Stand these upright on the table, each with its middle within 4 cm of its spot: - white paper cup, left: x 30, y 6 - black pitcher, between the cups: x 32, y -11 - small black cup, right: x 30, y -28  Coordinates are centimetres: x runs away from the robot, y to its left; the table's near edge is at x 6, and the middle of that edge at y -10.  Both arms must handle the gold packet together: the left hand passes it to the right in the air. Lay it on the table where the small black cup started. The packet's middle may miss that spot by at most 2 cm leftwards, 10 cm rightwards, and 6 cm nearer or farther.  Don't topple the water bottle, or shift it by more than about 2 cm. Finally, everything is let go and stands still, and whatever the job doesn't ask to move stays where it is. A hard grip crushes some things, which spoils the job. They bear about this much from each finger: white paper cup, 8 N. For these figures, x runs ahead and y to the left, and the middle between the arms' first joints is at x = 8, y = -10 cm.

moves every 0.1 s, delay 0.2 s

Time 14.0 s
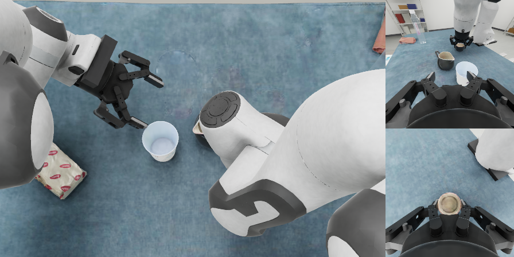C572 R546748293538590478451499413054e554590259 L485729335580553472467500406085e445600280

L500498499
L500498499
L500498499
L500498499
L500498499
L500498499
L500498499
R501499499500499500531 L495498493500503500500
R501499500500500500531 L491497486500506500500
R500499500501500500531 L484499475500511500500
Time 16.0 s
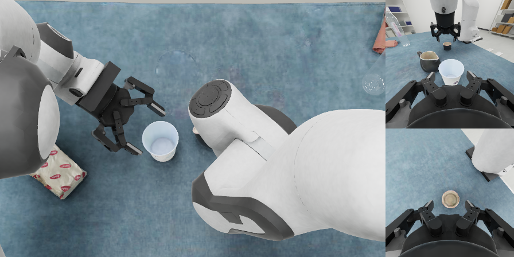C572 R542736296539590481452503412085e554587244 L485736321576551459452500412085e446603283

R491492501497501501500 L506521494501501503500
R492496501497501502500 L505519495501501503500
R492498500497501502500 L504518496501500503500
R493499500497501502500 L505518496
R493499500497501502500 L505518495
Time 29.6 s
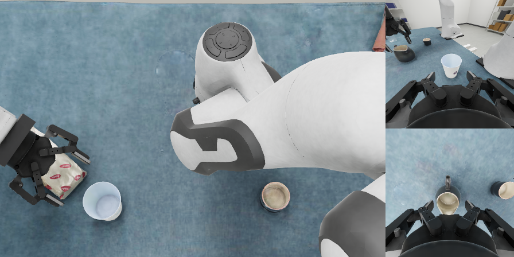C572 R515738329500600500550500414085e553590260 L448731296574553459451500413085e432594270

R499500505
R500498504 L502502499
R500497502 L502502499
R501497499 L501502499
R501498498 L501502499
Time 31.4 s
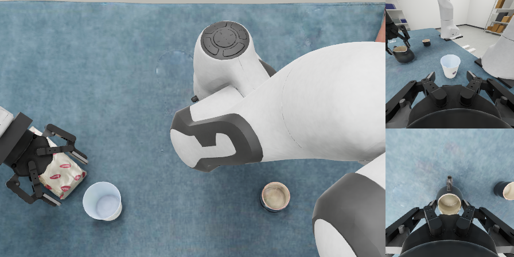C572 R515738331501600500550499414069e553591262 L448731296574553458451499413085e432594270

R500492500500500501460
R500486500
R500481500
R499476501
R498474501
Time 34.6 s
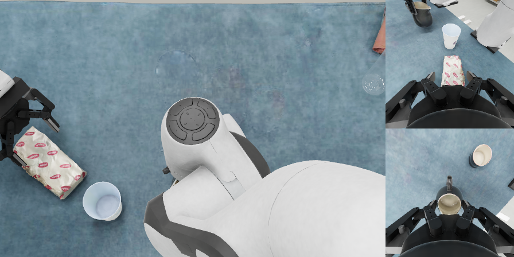C572 R504733297500600500551500414069e554586237 L427735317539582458439488421085e434594270

R492516498 L488495510504503511500
R491513499 L488498507504503511500
R491511500 L489499506503503512500
R492509501 L492500504503502511500
R492508501 L495499501502501509500
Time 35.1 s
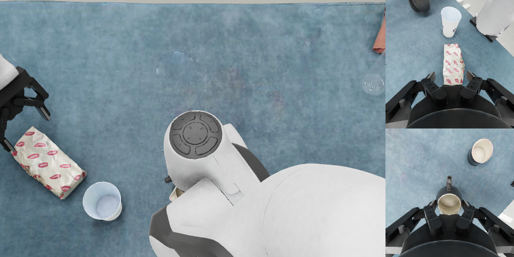C572 R504736296500600501550501413069e553587239 L421736323525588460437484424085e436594270

R492508500 L497501497502501507500
R493506500 L498503494502501507500
R494504501 L499505492502501507500
R496501501 L500506491502501507500
R498499502 L500503492501500506500
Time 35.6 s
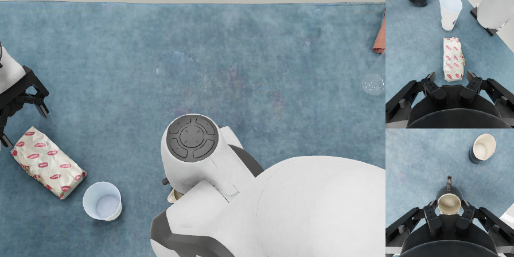C572 R503738295500600500549500413069e552587242 L420738324518591462436481426085e437594270

L500500493501499505500
R502498500 L499498494501499504500
R502498500 L499497495501499503500
R502499499 L499496495
R502499499 L499496495
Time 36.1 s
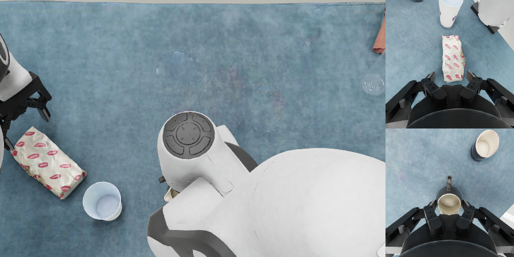C572 R502738296499600500549500413069e551587244 L420739323515591462436480426085e437594270

R502499499 L500496495
R502499499 L501495496
R501499499 L501494497
R501499499 L500495498
R502499499 L499496499
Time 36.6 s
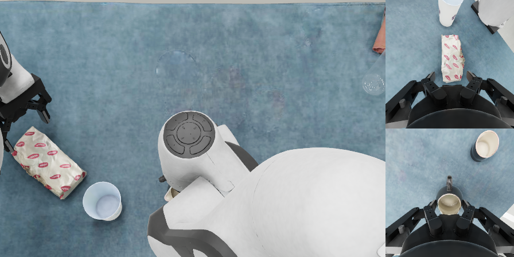C572 R502738296499600500549500413069e551587244 L420739322513592462437479426085e437594269

R502499499
R502499499
R502499499
R502498499 L500502501
R502498499 L500502501
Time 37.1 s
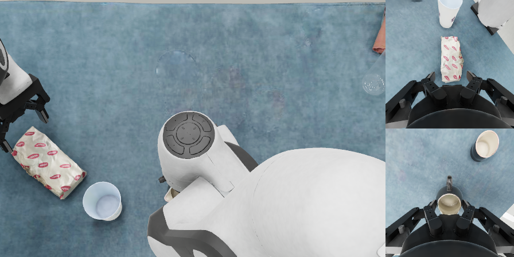C572 R502738296500600500549500413069e551587243 L420738322514592463437479425085e437593267

R502498499 L500502501
R502498499 L499502501
R501498500 L499502501
R501498500 L499502501
L499502501
L499502501
L499502501
L499502501
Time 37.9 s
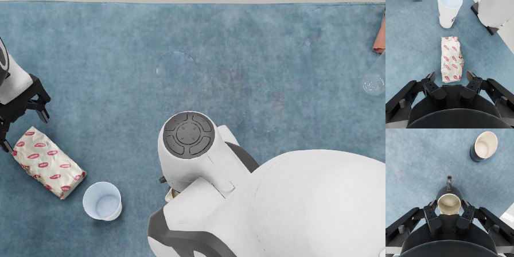C572 R502738296500600500549500413069e551587243 L420738322514592463437479425085e437593267

R500500500500500500516 L500509500
R499501500500500500516 L501517499499502500500
R499501500499500500516 L503523498
R499501500499500500510 L506528498
R499493500 L505527495504501496500
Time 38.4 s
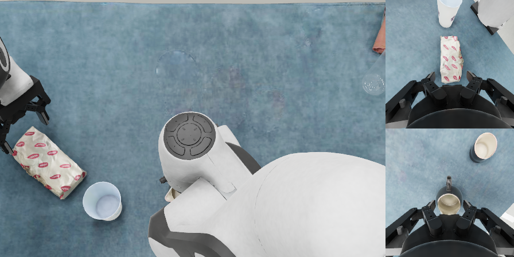C572 R502738296500600500549500413085e552587241 L419741321512592462437477426085e437594270

R499485500 L503524491507500493500
R499476500 L502518491509499491500
R498471501 L501511492509499490500
R497471502 L502506496509499491500
R497474502 L503503499509499492500
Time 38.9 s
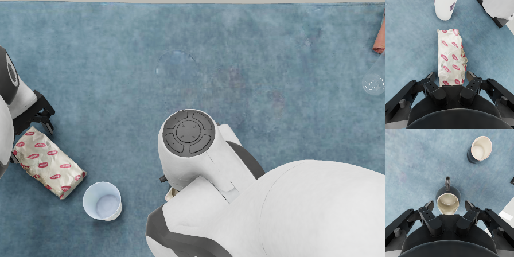C572 R503734295501600499548499412085e554587237 L419749319516593466435484426085e438596274

R497481502 L505501501507499494500
R497486501 L506500500506499494500
R497489501 L507500501506499495500
R497490501 L506500501506499495500
R496490501 L506500500506499495500
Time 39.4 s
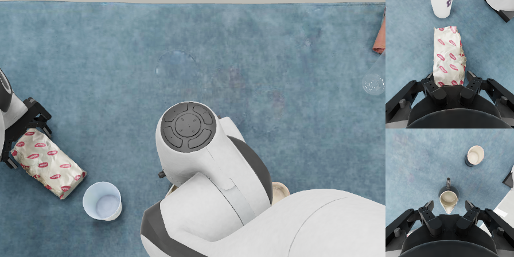C572 R503726295501600501548500412085e559587227 L419751318521594471434492425085e436596274

R496489501 L505499500506499495500
R495491501 L505499500505499495500
R495493501 L505498501505499496500
R496496501 L505497501504499497500
R496498501 L505497501504499497500
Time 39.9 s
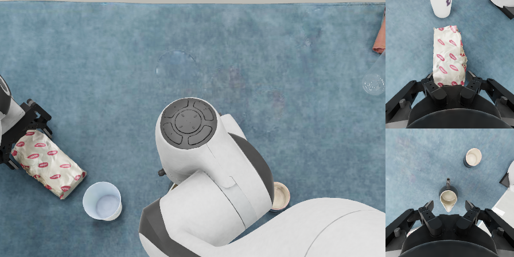C572 R503723295501600501548500412085e560587225 L419751318523594474434495425085e435596274

R496499501 L505497500503499498500
R496500501 L503496500502499498500
R496500501 L502495500
R497500501 L502495500
R497501501 L501496500
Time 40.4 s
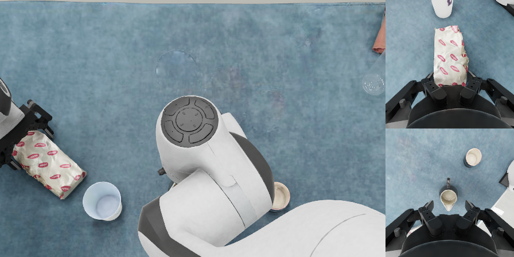C572 R503722295500600500549500413085e561587224 L420752318525594476434499425085e435596273

R498502500 L502498500
R499502500
R499503500
R499503500
R499503500
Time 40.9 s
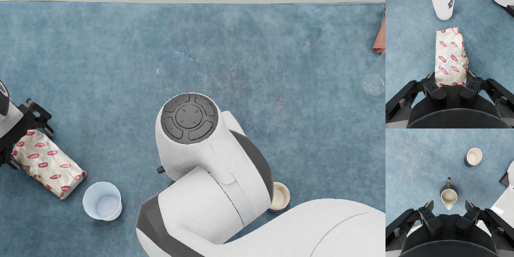C572 R502722296500600500549500413085e561587224 L420750318526594478434500424085e434595272

R499503500
R499502500
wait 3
L500501500500500500460
L499500500500500500460
L499499500500500500460
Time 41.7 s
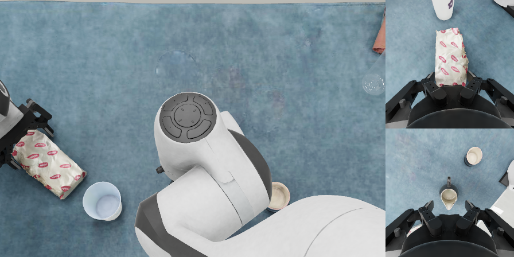C572 R502722295500600499549499413085e560587225 L420750318526594477435500424084e434595272

L499498500500500500460
L499497500500500500460
L499495500500500500460
L499488500500500500460
L499480500
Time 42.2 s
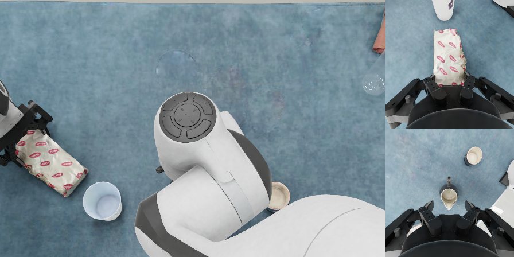C572 R502722295500600499549499413085e560587225 L420750318526594478435500424062e434595271

L499469500
L497459500
L496465499
L497474498
L497485496
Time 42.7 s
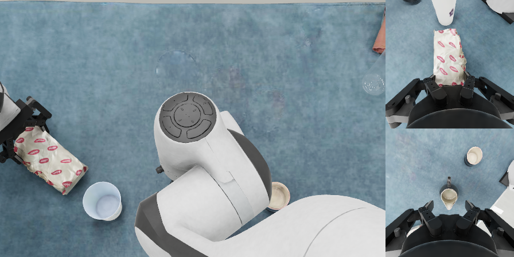C572 R502722296500600499549499413085e560587225 L421742319528593478435501424062e434593266

L496493494499500503490
L496496493498500503490
L495496495498500503490
L497495497
L499495498
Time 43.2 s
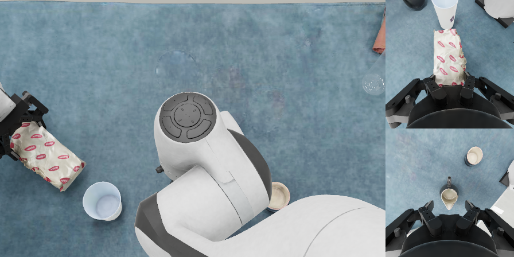C572 R502722296500600499549500413085e560587225 L420741319527594477435500424062e433591262

L500496499
L501498499
L501499500
hold
hold
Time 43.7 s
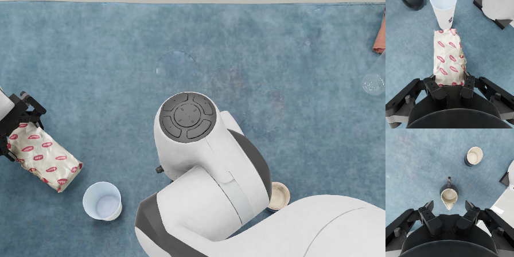C572 R502722296500600499549500413085e560587225 L420739318526594477435500424062e433590261

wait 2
R503498507499503501500 L507500506500498500490
R506496514498506503500 L515498512500496500490
R508493524496510505500 L528496519500493500490
R509491531495513506500 L538494526501491500490
R507490531494512506500 L541493528501490499490
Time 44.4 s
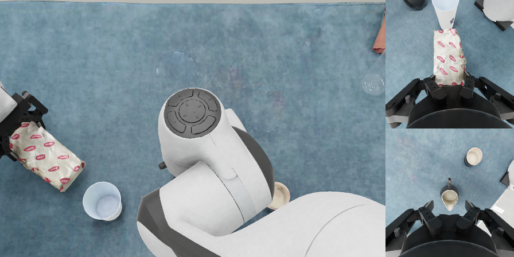C572 R504721299497600498543500410085e561587226 L424739320525594477438498422062e434590260

R506491532493512506500 L545492527502489498490
R505492531491512507500 L546492525502488498490
R504493532491512507500 L546492523502488498490
R504493533490513507500 L548492520502488498490
R504493534490513507500 L550492517502488499490
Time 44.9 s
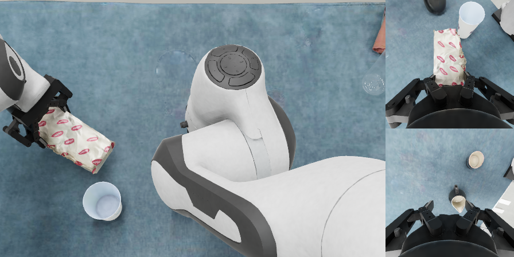C572 R508718310488599495527498404085e561586230 L438736326528594479446497416062e437590260

R504493534491512507500 L549493515503488499490
R504492535491512507500 L550493512503487499490
R504492535491512508500 L550493510503487499490
R504492534491512508500 L549494506503487499490
R502496531491512508500 L549493505503487499490
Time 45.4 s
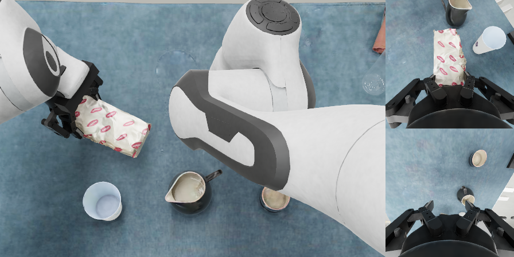C572 R512714322478597490509492401085e560586238 L455733330530594483458497409062e440589258

R500500528491512507500 L550493504503487499490
R497503524491511507500 L548493503503488499490
R494507516492509506500 L546494503503488499490
R492508509493507505500 L540495503503489498490
R490509504495504504500 L534496503502490498490
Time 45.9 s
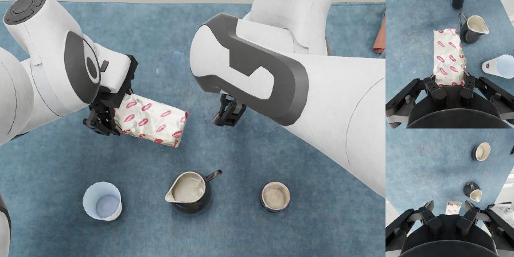C572 R515713332468594488493485401085e560587245 L473730331531594487470497405062e443589256

R490507502496503503500 L528497503502492498490
R491505502497502503500 L523497504502493499490
R492503503498501502500 L520497505503493499490
R493501504 L517497505503494499490
R494501504 L516498505502495498490
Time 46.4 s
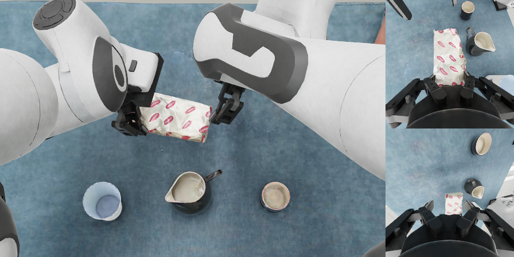C572 R514716332464592486488480403085e559587249 L483729330532594490478497403062e445589254

R494500504 L515498505502495498490
R494500504 L514498505502495498490
R494501503 L515498506502495498490
R495501502 L513499506502496498490
R496501500 L511499506502496498490
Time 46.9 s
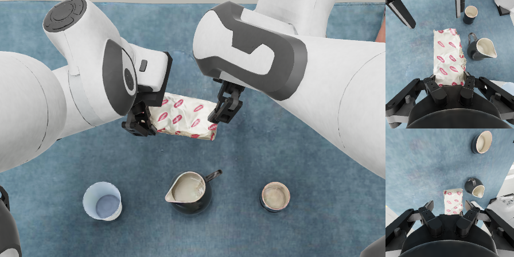C572 R513716333464592486487480403085e559587250 L487728330532594491481497402062e446589254

R497500498 L509499507503497498490
R498499497 L507500507503497498490
R499498498 L507500507502497498490
R500498498 L506500506502498498490
R500498499 L505500505
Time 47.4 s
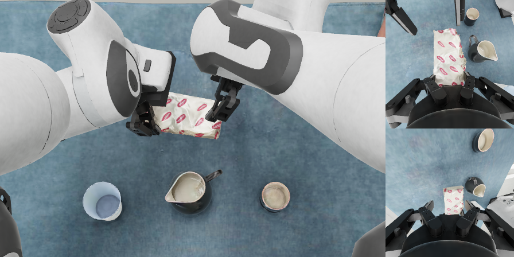C572 R512717334464592485488479403085e558588252 L488728331533594492483498401062e446589254

R501498499 L503501504
R501498499 L501501503
R501498499 L499502502
R501498499 L498502502
R501498499 L498502502
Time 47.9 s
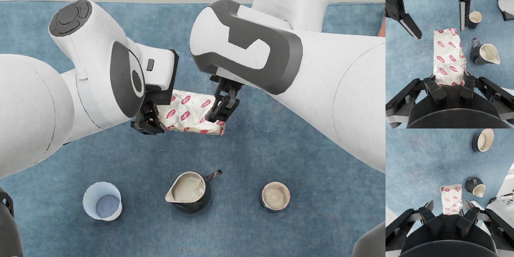C572 R512717333464592485488479403085e558588252 L490727331534594494485500401062e447589253

R501498499 L498502502
R501498499 L499502501
R501498499 L500503500
R501498499 L500503500
L501503500
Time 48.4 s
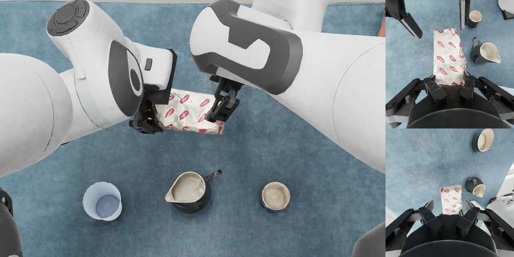C572 R512717333464592485488479403085e558588251 L489727332534594495484500401062e446589254

L500502500
hold
hold
R501501499
R501501499
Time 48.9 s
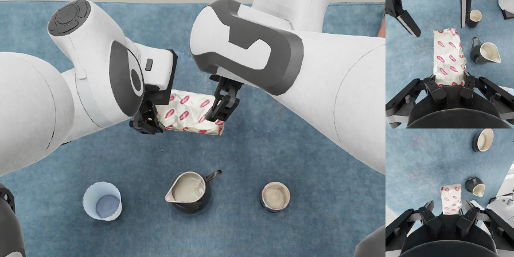C572 R512716334463592485488479403085e558588251 L489728332534594494484500401062e447589254

R500509498
R498516498
R496523499
R494528502
R493527504
R492526502503500498500
R492524500505500498500
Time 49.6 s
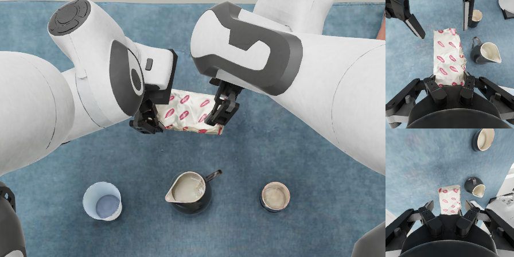C572 R511720332463591485488479403085e558588252 L489728332534594494484500401062e447589254

R493521497507500498500
R494517496506500498500
R496516496509500498500
R497515498512500497500
R498513499512500497500
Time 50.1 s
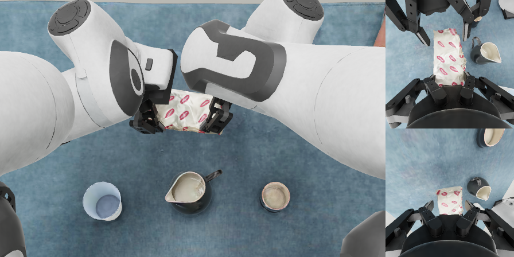C572 R509725331463593492487486402085e556588254 L489728332534594494484500401062e447589254

R499511498511499497500
R499509498510499498500
R499506499508499498500
R500504499505500498500
R499502500503500498500
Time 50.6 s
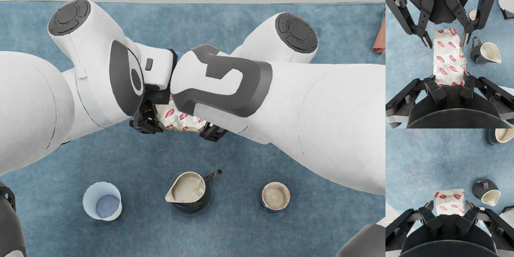C572 R509728331465594502487497401085e555588253 L489728332534594494484500401062e447589254

hold
hold
hold
hold
hold
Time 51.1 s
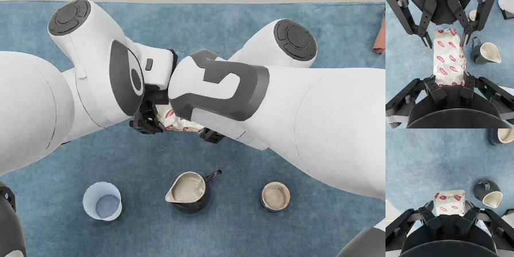C572 R509728331466594504487499401085e555588253 L489728332534594494484499401062e447589254

hold
hold
hold
R500500500500501500460
R500500500500501500460
